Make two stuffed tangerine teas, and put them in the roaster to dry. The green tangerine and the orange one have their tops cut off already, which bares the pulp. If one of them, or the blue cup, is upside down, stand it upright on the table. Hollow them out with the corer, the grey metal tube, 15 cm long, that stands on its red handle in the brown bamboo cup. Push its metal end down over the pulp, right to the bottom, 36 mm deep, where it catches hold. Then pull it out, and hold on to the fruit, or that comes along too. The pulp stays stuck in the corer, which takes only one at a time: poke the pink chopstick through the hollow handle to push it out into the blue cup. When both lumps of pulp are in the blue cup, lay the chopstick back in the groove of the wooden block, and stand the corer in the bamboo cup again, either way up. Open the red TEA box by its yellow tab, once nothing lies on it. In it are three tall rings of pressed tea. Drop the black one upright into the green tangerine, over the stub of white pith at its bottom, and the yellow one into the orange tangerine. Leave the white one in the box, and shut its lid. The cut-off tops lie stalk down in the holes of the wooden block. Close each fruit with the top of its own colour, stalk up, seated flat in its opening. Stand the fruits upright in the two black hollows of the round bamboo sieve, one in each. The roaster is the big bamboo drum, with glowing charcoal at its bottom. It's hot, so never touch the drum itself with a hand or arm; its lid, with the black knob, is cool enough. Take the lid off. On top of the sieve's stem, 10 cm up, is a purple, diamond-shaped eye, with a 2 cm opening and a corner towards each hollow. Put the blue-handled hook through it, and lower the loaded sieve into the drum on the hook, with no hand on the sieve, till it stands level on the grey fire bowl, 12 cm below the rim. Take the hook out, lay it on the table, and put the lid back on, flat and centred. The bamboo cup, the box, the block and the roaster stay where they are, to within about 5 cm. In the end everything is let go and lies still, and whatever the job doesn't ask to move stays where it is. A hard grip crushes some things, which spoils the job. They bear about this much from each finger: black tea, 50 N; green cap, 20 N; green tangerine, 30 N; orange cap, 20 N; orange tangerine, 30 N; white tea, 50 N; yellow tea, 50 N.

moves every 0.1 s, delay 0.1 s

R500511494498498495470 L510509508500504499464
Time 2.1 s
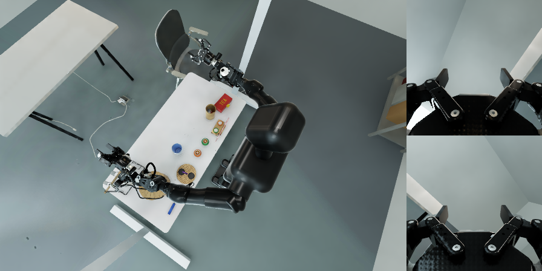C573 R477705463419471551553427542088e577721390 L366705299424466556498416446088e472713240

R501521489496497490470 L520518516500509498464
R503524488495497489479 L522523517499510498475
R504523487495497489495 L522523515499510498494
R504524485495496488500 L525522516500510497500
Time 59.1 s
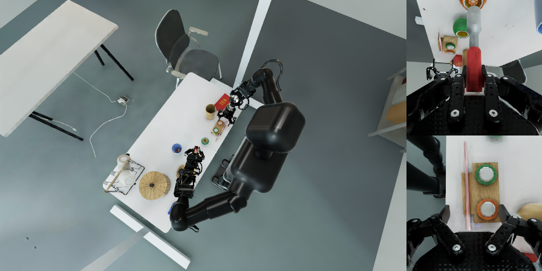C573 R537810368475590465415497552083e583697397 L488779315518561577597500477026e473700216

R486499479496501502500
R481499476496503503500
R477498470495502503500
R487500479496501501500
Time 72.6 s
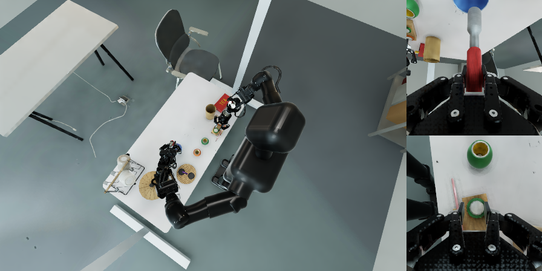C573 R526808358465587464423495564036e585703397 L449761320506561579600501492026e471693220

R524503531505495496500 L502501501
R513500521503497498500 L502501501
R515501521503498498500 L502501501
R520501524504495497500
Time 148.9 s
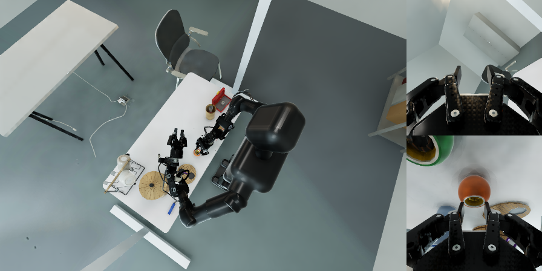C573 R485810312448580471549500413037e553726372 L462730331509479597437423489048e482726214

R507477506
R503484517500503499511
R502486528500507498511
R499486530500507499507
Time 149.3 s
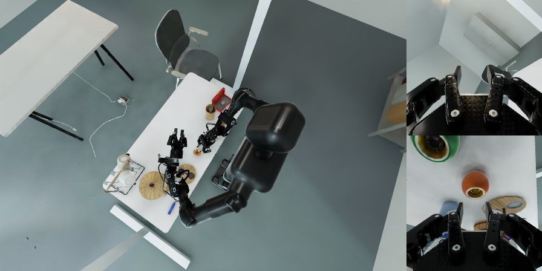C573 R488801319448581473545499411046e557722378 L462730331509479597437423489048e482726214

R499490531500507498500
R499491534500508498500
R498491537500509498500
R499491538500510498500
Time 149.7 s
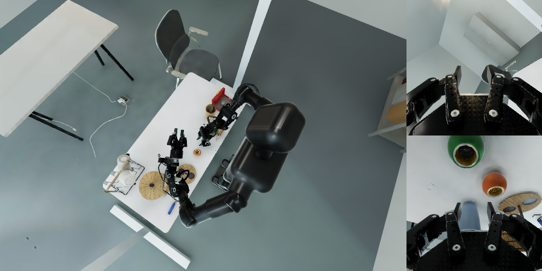C573 R488798330448582477537498407047e561718383 L462730331509479597437423489048e482726214

R499491538500510498500
R499492537500509498500
R499491537500509498500
R500491538500510498500
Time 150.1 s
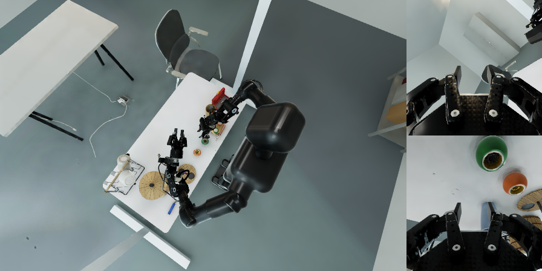C573 R489795346448584484522496403047e566714389 L462730331509479597437423489048e482726214

R500491538501510498500
R501491538501510498500
R501490538500510498500
R502491539500510498500 Le503505500
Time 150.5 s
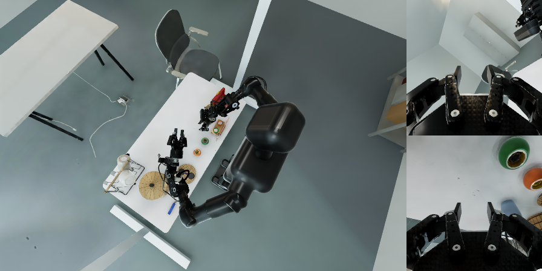C573 R490792361449586492508495400047e571710392 L462730331509479597437423489048e482726214

R503491538500510498500 Le503505500
R504491538500510498500
R504491537500509499500
R506492537500510499500
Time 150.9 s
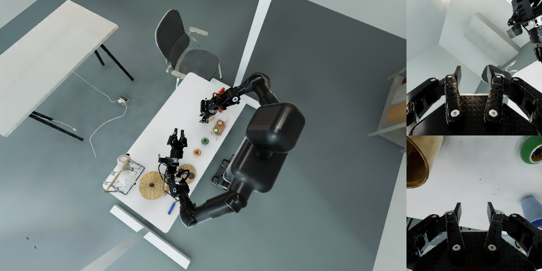C573 R492789374451587497496495400047e575707394 L463731331509479597437423489048e483727214

R508492537500510498500
R508492537501510498500
R509493537501510498500
R511494536500510498500
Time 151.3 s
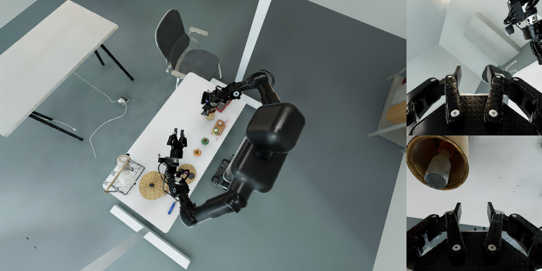C573 R495786388454589504483495402047e580704396 L462730331509479597437423489048e483727214

R512494536500510498500
R514496535500510499500
R516497534500510499500
R518499533500510498500e510490503
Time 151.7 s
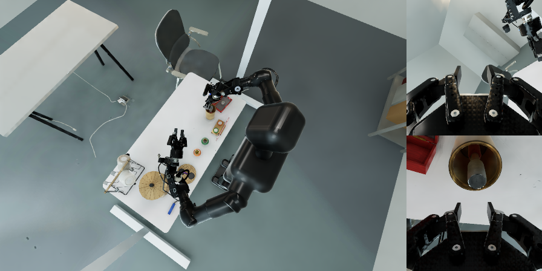C573 R501785402457590510469496405047e584701397 L462730331509479597437423489048e483727214

R520500532500509497500e509490502
R520499532500509498500
R521500531500509498500
R525502530500509498500
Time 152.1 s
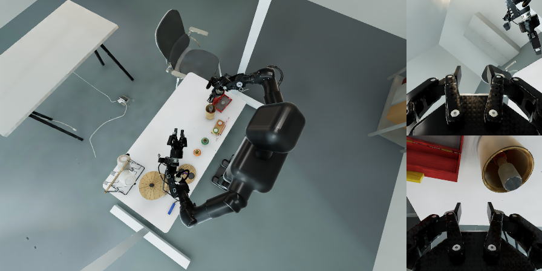C573 R509785414461591515457496410047e588698398 L462730331509479597437423489048e483727214

R526503528500509498500
R524503526500509497500
R515502516500506498500
R513502513500505499500
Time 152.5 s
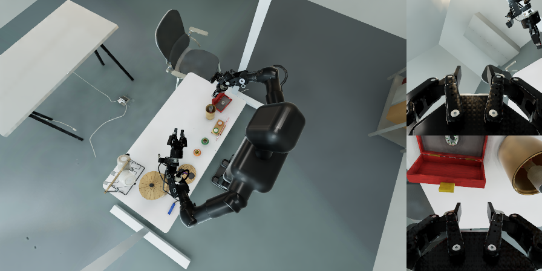C573 R519786424466592519447498415047e592697398 L462730331509479597437423489048e483727214

R514503513500504499500
R514502513500504499500 Le503505500
R511502510500504499500 Le503505500
R509502508500503499500
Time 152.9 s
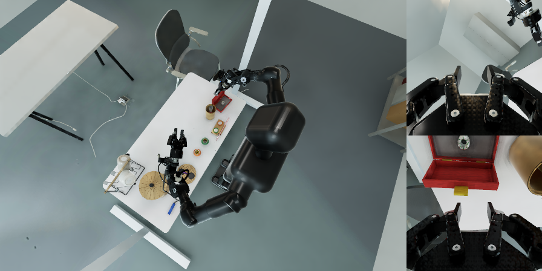C573 R523786429468592521442498418047e594697398 L462730331509479597437423489048e483728214

R507502507
R506501506500502499500
R507501506
R507501505500502499500
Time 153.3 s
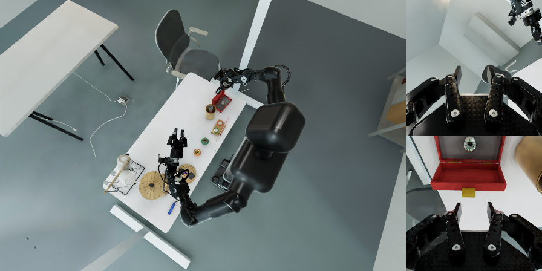C573 R526787432470593522440499420047e595697398 L463731331509479597437423489048e483728214

R507501505500503499500
R504501503
R502501502e498495500
Re498495500
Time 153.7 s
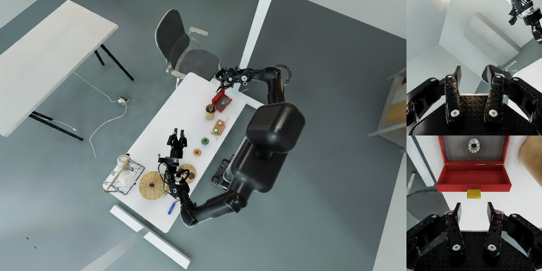C573 R528787433471593522438499422047e595697398 L462730331509479597437423489048e483729214

R498498501
R498498500
hold
hold
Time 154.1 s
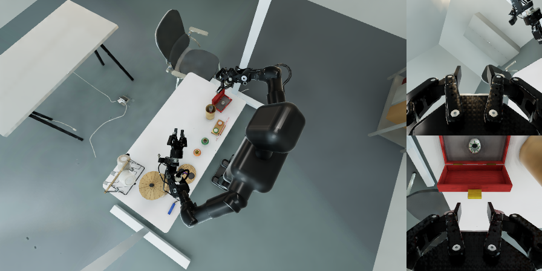C573 R528787433471593522438499422047e595696398 L462730331509479597437423489048e484729214

hold
R499509500
R498516501
R499515500
R499512501
